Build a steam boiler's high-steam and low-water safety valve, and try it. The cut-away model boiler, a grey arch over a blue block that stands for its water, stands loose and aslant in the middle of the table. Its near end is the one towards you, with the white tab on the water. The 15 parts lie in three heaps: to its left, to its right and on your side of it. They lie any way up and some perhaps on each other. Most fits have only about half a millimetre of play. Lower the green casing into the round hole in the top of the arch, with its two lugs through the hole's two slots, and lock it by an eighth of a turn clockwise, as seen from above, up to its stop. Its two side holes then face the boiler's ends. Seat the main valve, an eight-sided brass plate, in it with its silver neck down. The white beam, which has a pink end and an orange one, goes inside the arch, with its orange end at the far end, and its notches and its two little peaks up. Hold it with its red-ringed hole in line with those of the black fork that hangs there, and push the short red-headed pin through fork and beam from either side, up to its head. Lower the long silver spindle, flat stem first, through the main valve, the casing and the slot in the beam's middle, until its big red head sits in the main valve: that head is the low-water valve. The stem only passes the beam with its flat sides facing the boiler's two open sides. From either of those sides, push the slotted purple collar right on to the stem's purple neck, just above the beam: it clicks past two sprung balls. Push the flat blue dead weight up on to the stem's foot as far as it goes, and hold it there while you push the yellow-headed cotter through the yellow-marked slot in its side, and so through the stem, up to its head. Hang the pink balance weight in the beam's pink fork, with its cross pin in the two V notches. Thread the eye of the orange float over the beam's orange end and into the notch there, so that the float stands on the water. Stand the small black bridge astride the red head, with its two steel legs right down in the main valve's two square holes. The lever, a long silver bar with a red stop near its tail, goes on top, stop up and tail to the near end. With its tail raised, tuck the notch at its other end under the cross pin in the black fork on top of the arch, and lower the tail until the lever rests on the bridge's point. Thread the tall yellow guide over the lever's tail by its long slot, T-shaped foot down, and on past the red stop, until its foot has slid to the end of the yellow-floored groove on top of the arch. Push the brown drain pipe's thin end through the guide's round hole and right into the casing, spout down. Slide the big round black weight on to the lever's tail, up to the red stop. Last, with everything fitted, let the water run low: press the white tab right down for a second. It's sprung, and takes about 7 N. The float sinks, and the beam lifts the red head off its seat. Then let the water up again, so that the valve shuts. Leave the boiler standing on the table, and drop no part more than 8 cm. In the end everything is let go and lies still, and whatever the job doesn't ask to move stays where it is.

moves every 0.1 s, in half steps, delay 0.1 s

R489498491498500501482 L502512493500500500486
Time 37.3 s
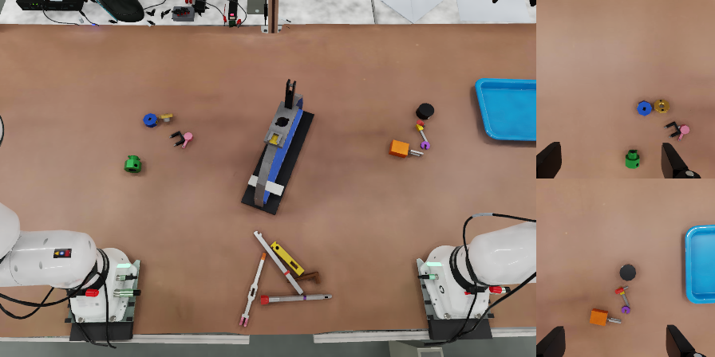C569 R650643418496600501600504492087e645594299 L379647423496600500600504504087e379595305

R480496483498500504482 L501524486500500500486
R456490461495502510484 L505550469500500500487
R431482441492504518500 L506570452
R403474415487508527500 L510596428
R384466396483510536500 L513612407
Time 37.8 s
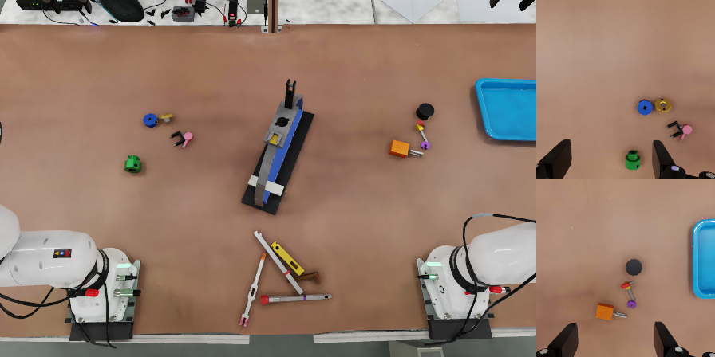C569 R645643415492600498599508491069e645593298 L379655421496600499600504504073e380594303

R378468386480510541500 L514624393
R378474383477512544500 L516628386
R382490385475512545500 L517630385499498498500
R385502388473512545500 L520628385495498497500
R386518389473512545500 L519626391485498495500
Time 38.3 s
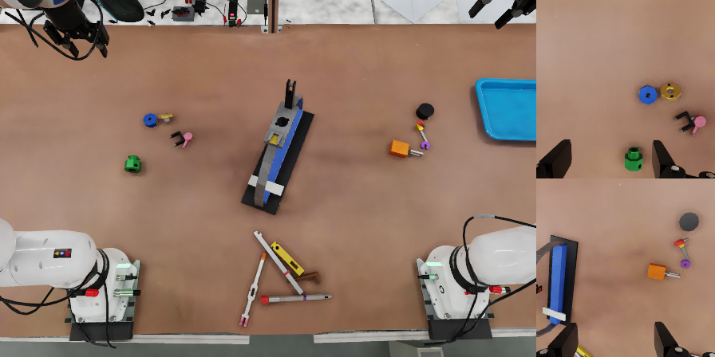C569 R624638398467593486594530483069e645591290 L380680406495600497600505502073e380590291

R386528389471512546500 L519624396479498494500
R388540388470512545500 L520624404474498494500
R389546387471512543500 L521624411471498494500
R393550391473512539500 L522626418467498492500
R394552399478512535500 L524630424464498492500
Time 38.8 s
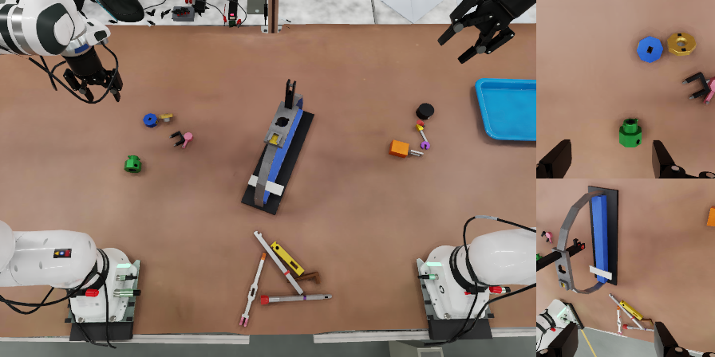C569 R605646381443577471582550471069e645590282 L382704386497598480600504502073e380590291

R407544411482510528500 L523632425462500493500
R418536420487510522500 L521634424462500493500
R441520440492508515500 L520628425466500495500
R456508456496508511500 L520624428469498495500
R472496474499506508500 L517604440480498496500
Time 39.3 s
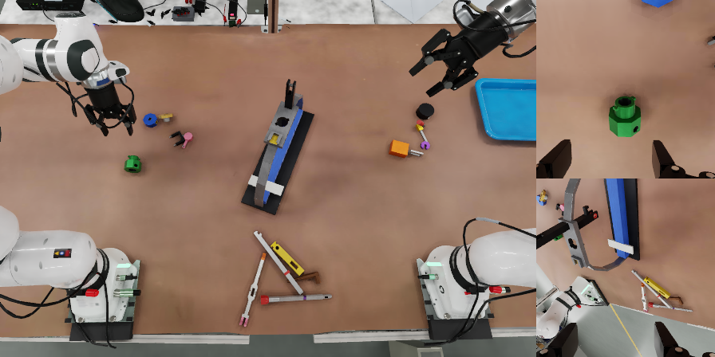C569 R591655367432564464573557463069e645589275 L383729371499590457600502502073e380595304

R481490484502506506500 L516590452489498496500
R484486490502506506500 L514560467495498497500
R485486492504506505500 L513538475
R485486492503504503500 L514516488
R486486493503504503500 L512504495
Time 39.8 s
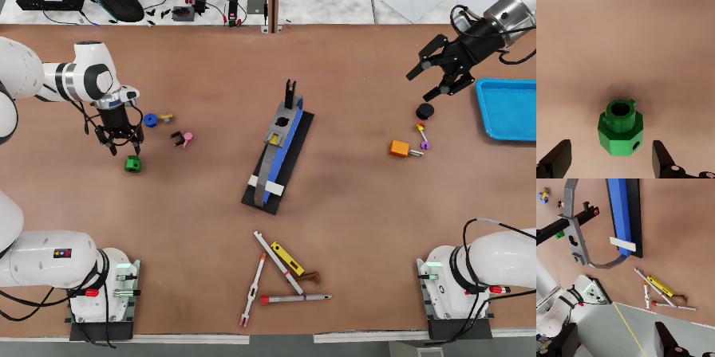C569 R589656366430562465572558462069e645589273 L384744363500586449600501502073e379600313

R488488492 L511500498
R492492494 L513500500
R496496495 L513500500
L510498496
L506498498
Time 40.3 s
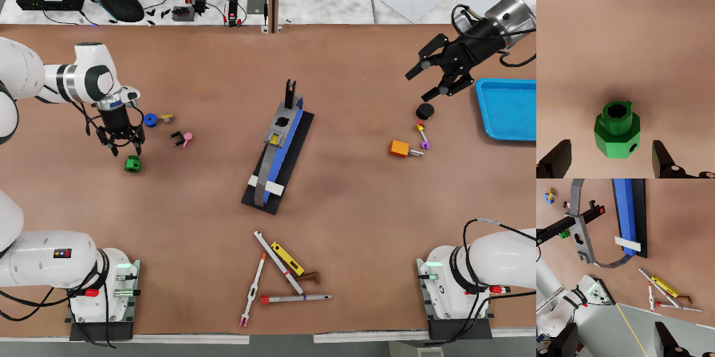C569 R588654364429562467570560461069e646589270 L385745363501586449600501503073e379600313

L503496497
R500502503 L499496498
L499494498
L499494498
L499496498
L499496498
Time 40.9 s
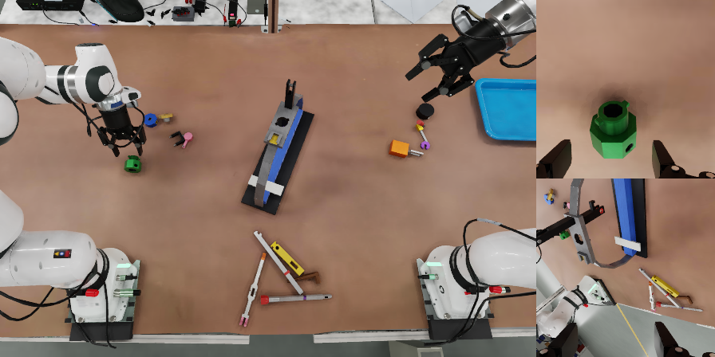C569 R588654364429562467570560461069e646589270 L386745363501587450600500503073e380600313

hold
hold
hold
hold
hold
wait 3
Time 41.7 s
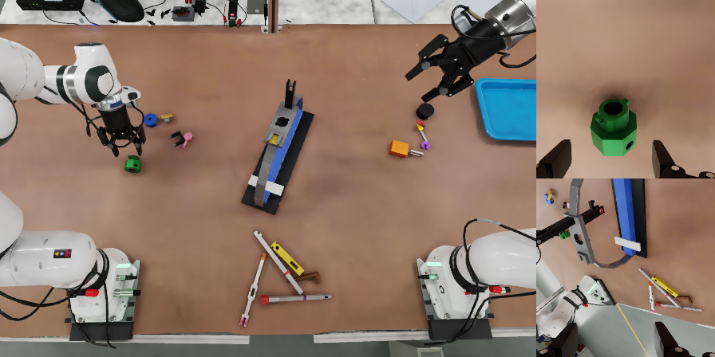C569 R588655364429562467570559461069e646589270 L386744362501587450600500503073e380599312

hold
R500498503
R500496503
R500496503 L499510496
L499516493
L498532486
L499544480500502500500
L500550479
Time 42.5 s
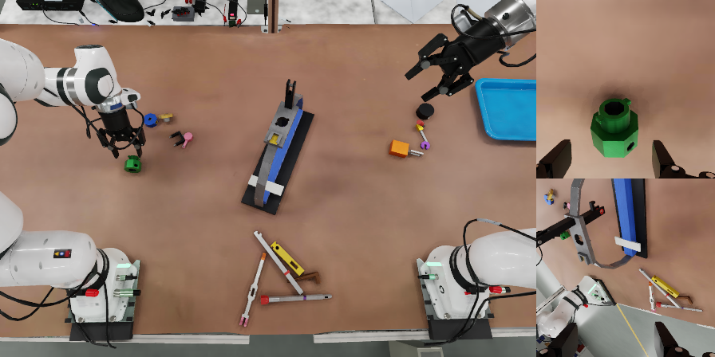C569 R588654365429562467570560461069e646589271 L385746361501587450600500503073e380599313

L500552479
L501548483
L501544486
L501536489
L501532492
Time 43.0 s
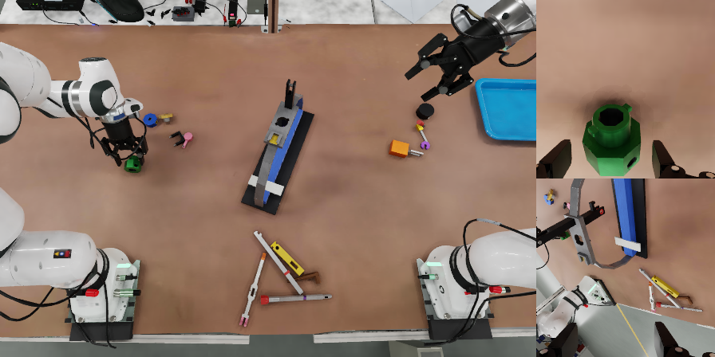C569 R588654365429562467570559461069e646589271 L386753357501587450600500503073e380601315

L499526496
L499520498
L500516500
L500514503
L500512503
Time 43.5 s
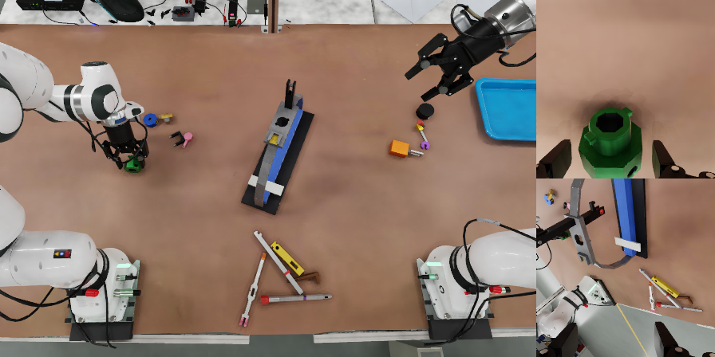C569 R588654365429562467570559461069e646589271 L386755356501587450600500503073e380601316

L500512503
L500512503
L500510503
L498506504
L498502504
L497498505
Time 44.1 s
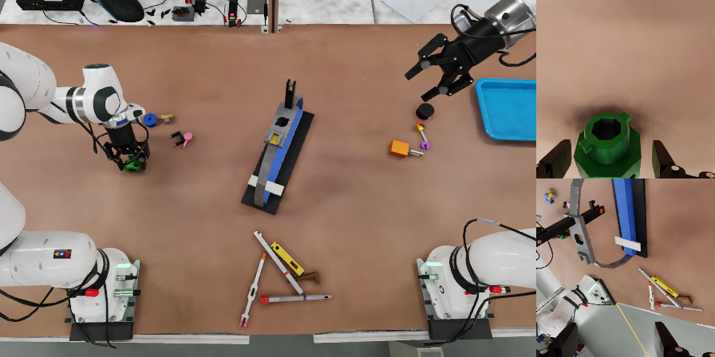C569 R588654365429562466570559461069e646589271 L386757355501587450600500503073e380602317

L497496505
L497496505
L497498503
hold
L497498497
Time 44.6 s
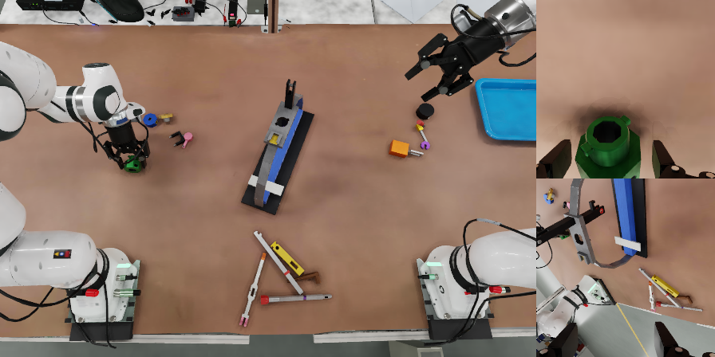C569 R588654365429562466570559461069e646589271 L386757356501587451600500503073e380602317

L497498497
L497498497
L497498497
L497498497
hold
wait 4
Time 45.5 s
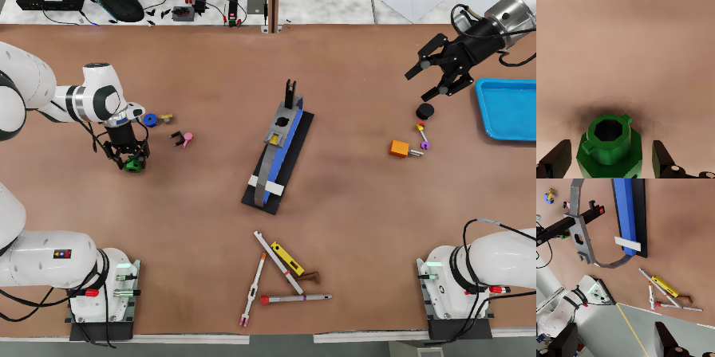C569 R588654365429562466570559461069e646589271 L386756356501587450600500502073e380602317

L500500500501500502460
L500500500501500502460
L500500500500500500460
L502500499500500500460
L502500499500500500460
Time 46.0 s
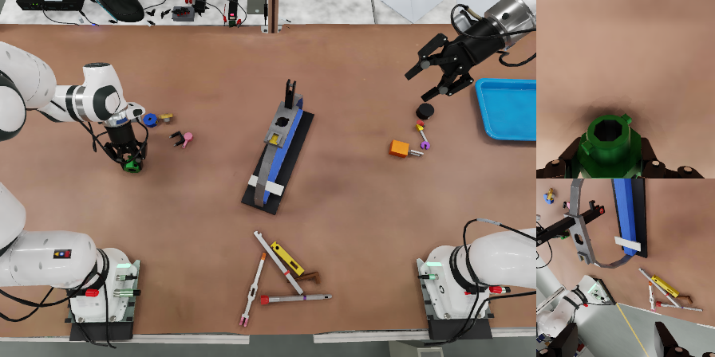C569 R588654365429562466570559461069e646589271 L385756356501587450600500502051e380602317

L502500499500500500460
L502500499500500500460
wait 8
L500486500
L500472500
L507438502500496500490
L511404506502492499490
L538368523502480499490
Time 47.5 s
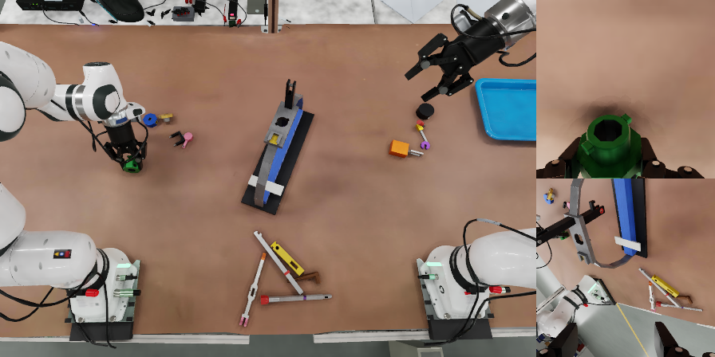C569 R588654365429562466570559461069e646589271 L385754356500586449600501502051e380601316

L566346533503470497490
L592338542502462496490
L606342546500456494490
L610350548499452493490
L608356549495448491490
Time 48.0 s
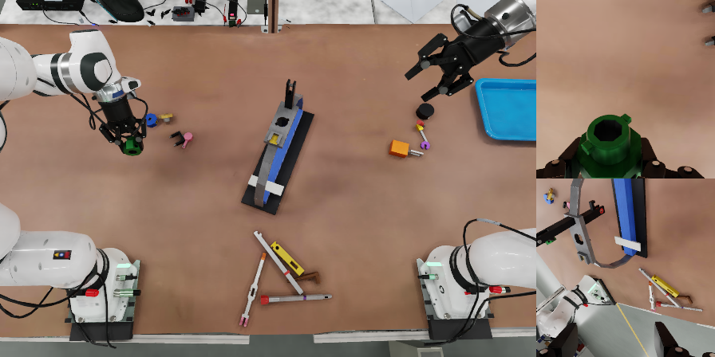C569 R588654365429562466570559461069e646589271 L396729362509586450598502520051e381595304

L610362548494444490490
L611364549491442489490
L616366545488442489490
L620366542487440488490
L625368538484440487490
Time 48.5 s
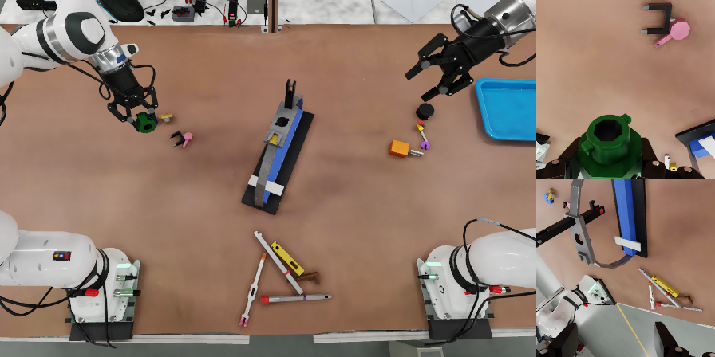C569 R588654365429562466570559461069e646589271 L415706370528583451586502552051e382592299

L626370536482440489490
R488494505500500503500 L628372532480440489490
R477488510 L630374531478440487490
R450472522501502507500 L633376525475442487490
R424460531499504511500 L634376524474442485490
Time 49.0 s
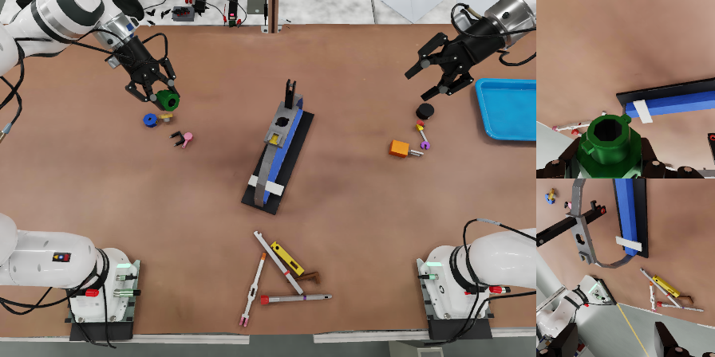C569 R587653365428561467570560461069e645589271 L438685376548576456561507579051e384592296

R392446546499506517500 L635378521471444485490
R371440561499506520500 L636378520470446484490
R357436570498508523500 L637380522470448484490
R353436574498508525500 L639384523470448484490
R354436576498508523500 L641386526472450482490
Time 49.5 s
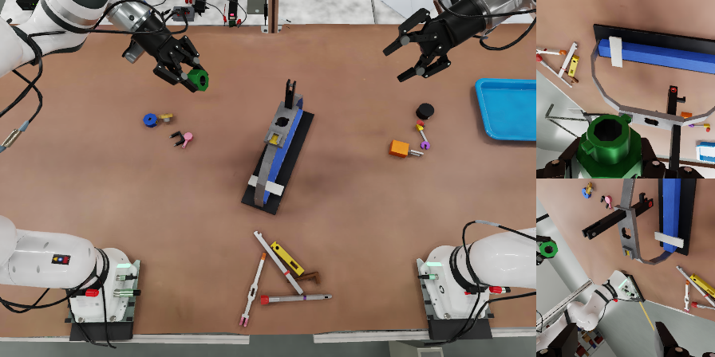C569 R568641372420552470560569460069e644589275 L463666378566564461533522592051e386591294

R354436576499508520500 L643386525472452482490
R353436574498506513500 L643384525472454482490
R351434573498504507500 L641382526470456484490
R352436570 L637384527473462484490
R353440569 L633388528476466484490
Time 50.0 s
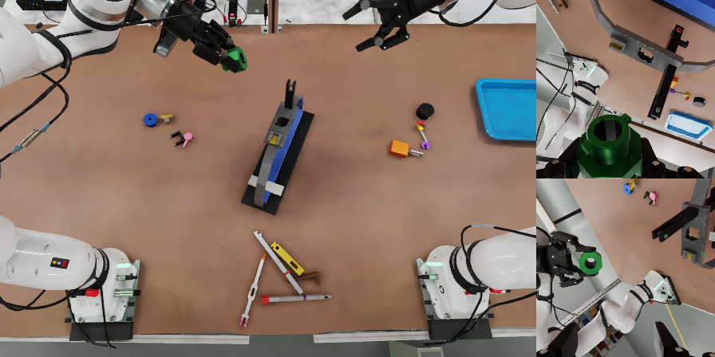C569 R543628382414544473551575459069e639590286 L490649379579552468511539591051e389591292

R370468551 L614400531480472486490
R385494535 L600414533483476486490
R416514522 L573434535488482486490
R440520513 L554448535491486487490
R462514511 L536462535492490488490
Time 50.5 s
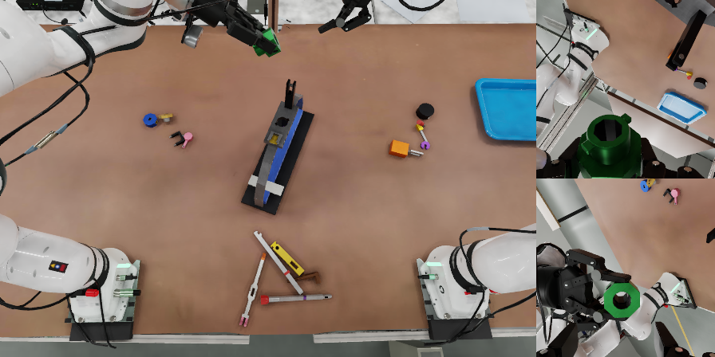C569 R523623387414543472551575459069e633593296 L508635379584547473501548588051e391591293

R477506510 L523470533495490488490
R482502510 L518472530496492490490
R482502510 L516472528496492490490
R482504510 L515472527498492491490
R482504510 L514472525498492491490
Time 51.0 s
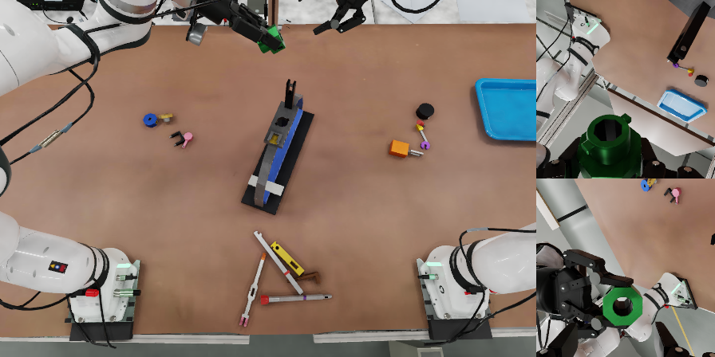C569 R522623387414543472551575459069e632594297 L509634381585546473501549587051e392592294

R482504507 L513478521498494491490
R487504506 L507486515498496494490
R491502505 L504494507
R497500503 L501498504
hold
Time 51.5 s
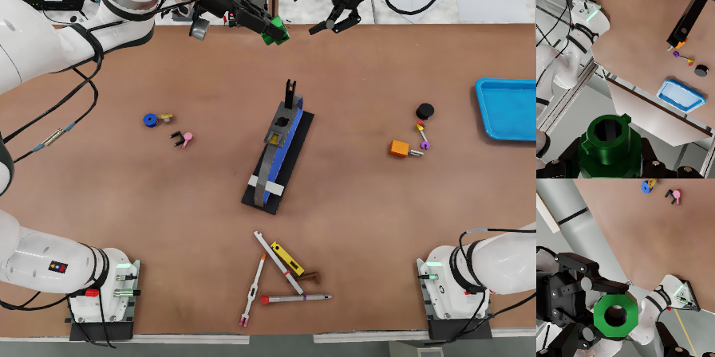C569 R519624388414543473551575457069e632594298 L511631383587542475500550586051e392592296

hold
L496500498
L496500498
L496500498
hold
hold
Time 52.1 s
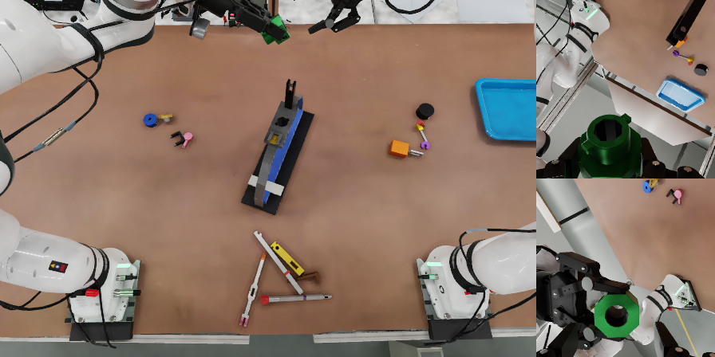C569 R519624389414543473550575457069e632595299 L511631384588542476500551586051e392592296

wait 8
R496502495
R489504494
R477510488
R464516483499500498500
R457522484
R456526485
R461526491
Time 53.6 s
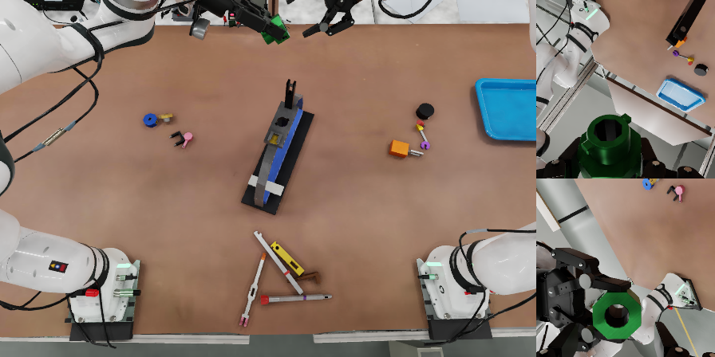C569 R515625386414543473551575457069e631595298 L511631384588542476500551586051e392592296

R466524495
R472522498
R474520501
R480516501
R483514502
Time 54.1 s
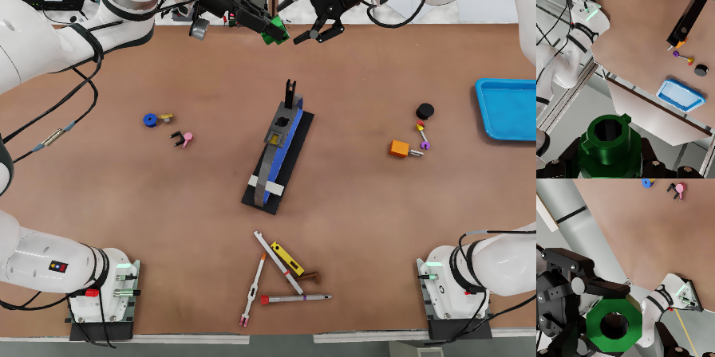C569 R511627384414543473551575457069e630595298 L511631383587542476500551586051e392592296

R487512503
R487510503
R488510505
R488510505
R490508504
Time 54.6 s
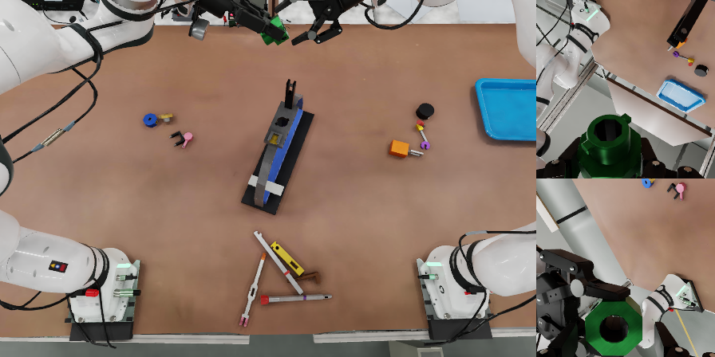C569 R510628384414543473551575457069e629595299 L511631383587542476500551586051e392592296

R494506502
R497502503
hold
hold
R500496500
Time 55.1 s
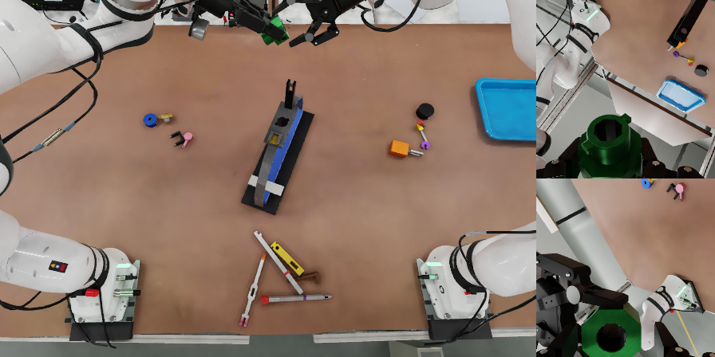C569 R509629385414543473551574456069e629595299 L511631383587542476500551586051e392592296

R500496500500498500460
R500496500500498500460
R500496500500498500460
R500500500502498499460
R502502499502498499460
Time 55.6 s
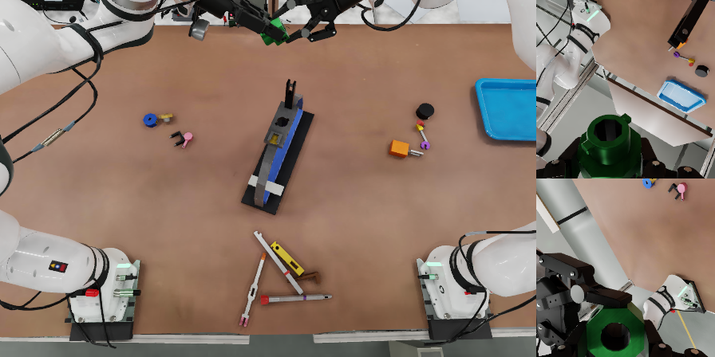C569 R509629385414543473551575456051e629595299 L511631383587542475500551586051e392592296

R502502499502498499460
R502502499502498499460
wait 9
R502502499
R502502499
R502504499
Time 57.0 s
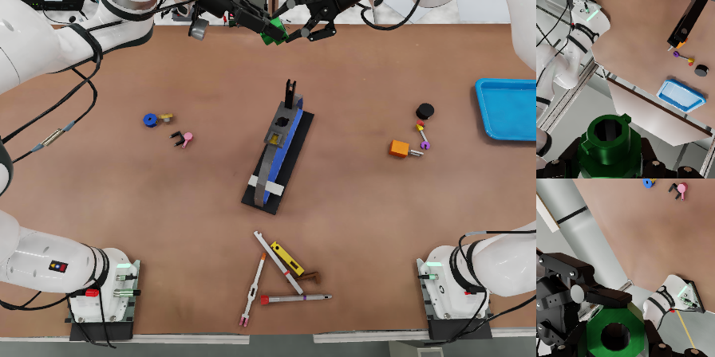C569 R509629385414543473551575457051e629595300 L511631383587542475500550586051e392592295

R502504499
R502504499
R502504499 L500500500500500500534
R502504499 L499500498500500500534
R502504499 L499500498500500500534
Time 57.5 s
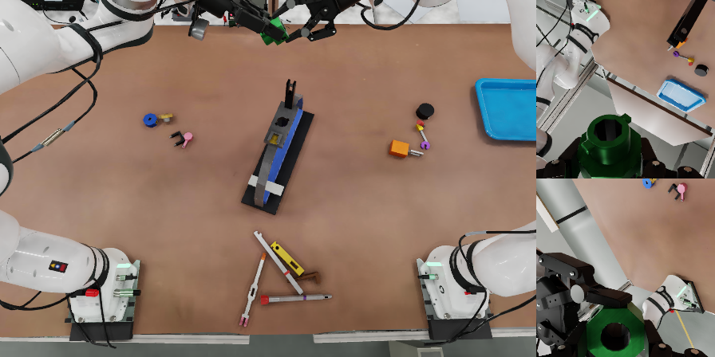C569 R509629385414544472552575458051e629595300 L511631383587542475500550586055e392592295

L499500498500500500526
R500494506 L500500497500500500515
R500492506
R500492506
R500492506
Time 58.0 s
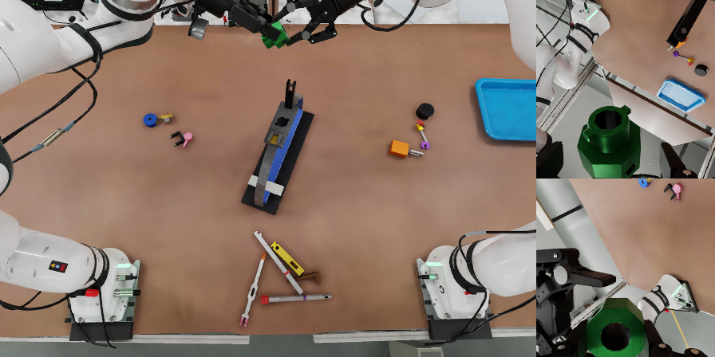C569 R509630384415545471553574459051e629596300 L511631383587542476500550586085e392592295

R500492506
R498492504
R498492501
R499492498
R499492498
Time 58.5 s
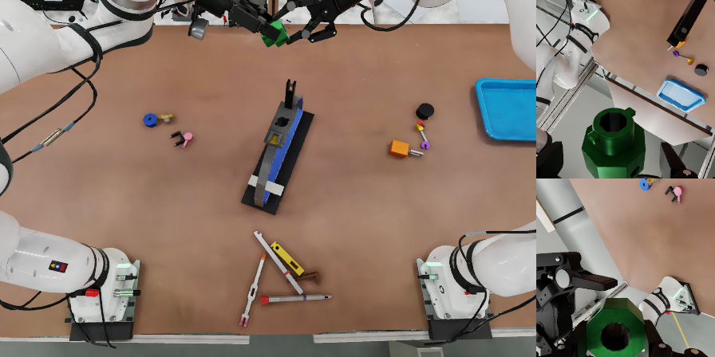C569 R509630385415545472552574459051e629596300 L511631383587542476500550587085e392592295

R499494498
R500496497
hold
hold
hold
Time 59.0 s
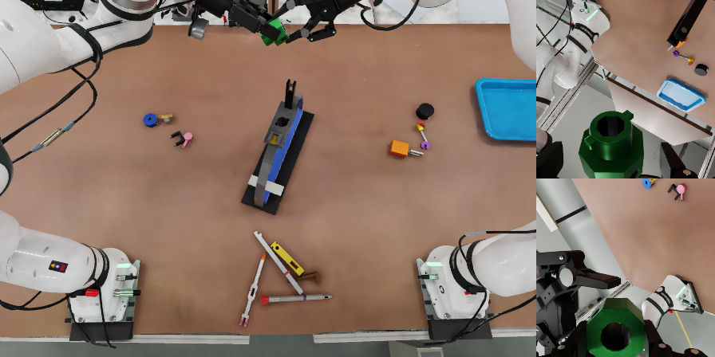C569 R509629385414543472551575458051e629596300 L511631383587542475500550587085e392592295

hold
L490498501
L481494503
L461482510
L442474513
L419464517508508501500
L405458521517514501500
L402464524541532504500
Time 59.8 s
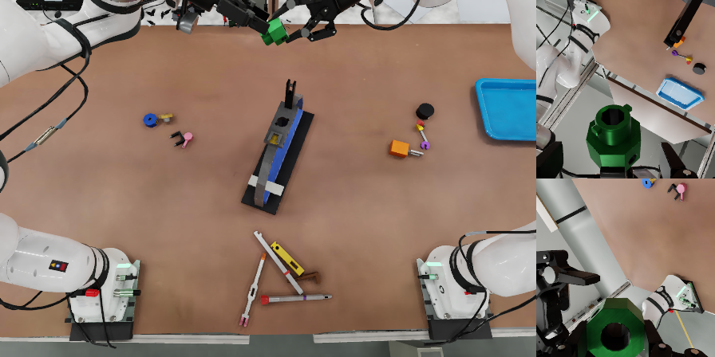C569 R509629385414543473551575457051e629595300 L504627385588542475501549587085e391592294

L406476528559546507500
L418508531570558508500
L431534536575564507500
L440556544573570505485
L444566548571574505485
